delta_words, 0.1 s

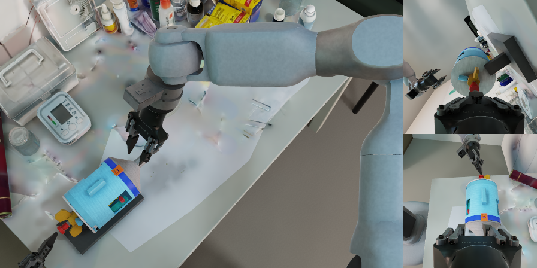R -143 1021 330, -34 87 -36, -69 3 72, 34. L -342 1162 180, 58 -13 81, -41 81 42, 0. Camera 1280, 0 94 35, 100 0 0

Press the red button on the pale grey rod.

R right 0 tipaway 0 open 1 L right 7 up 2 away 5 tipaway 0
